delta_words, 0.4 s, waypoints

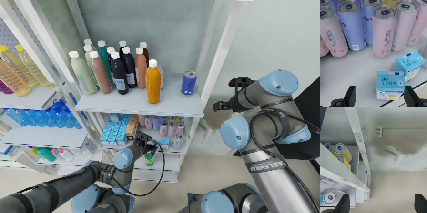R 330 479 425, 1 88 47, 100 0 -3, 88. L -43 767 393, 34 71 62, 87 0 -49, 70. Camera 892, 2 73 68, 100 -2 0

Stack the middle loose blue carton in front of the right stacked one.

L right 19 down 20 near 9 cw 2 close 1
